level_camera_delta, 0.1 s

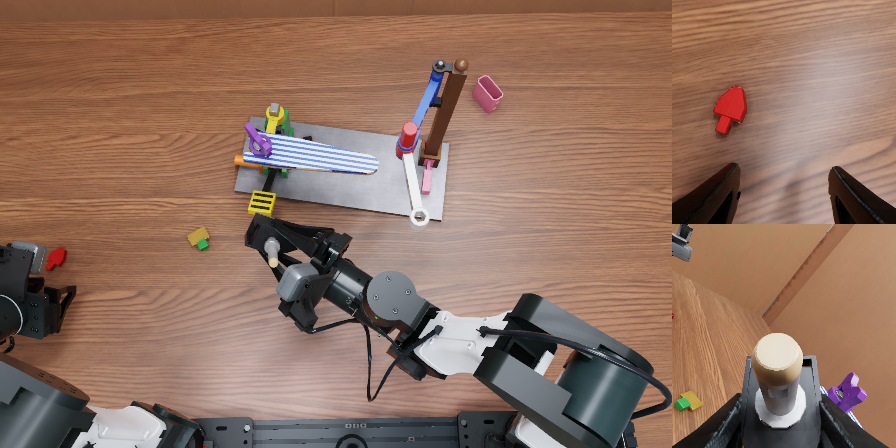R -80 724 228, -84 -5 54, 44 -64 62, 40. L -426 853 190, 20 80 56, 97 -9 -22, 49. Camera 912, 0 95 33, 100 0 0

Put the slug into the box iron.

R500500500500500500460 L479487510516518506501
